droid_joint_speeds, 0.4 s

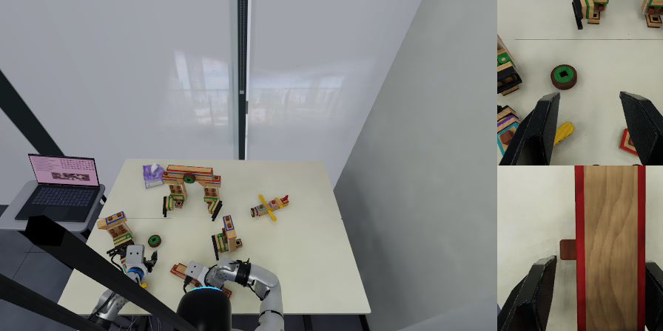R joints -71 -17 58 1 89 70 -30, 236 75 28, 18 42 -89, 91 -42 -1, 52. L joints 11 82 28 -29 -99 39 28, 306 260 149, 86 0 -51, -1 -100 -1, 49. Camera -62 -68 1000, 68 -4 -73, -3 -100 2

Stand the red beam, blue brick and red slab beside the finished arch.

[-0.18, -0.09, -0.22, -0.09, 0.64, 0.21, -0.48, 0.37, 0.00, 0.00, 0.00, 0.00, 0.00, 0.00, 0.00, 0.40]
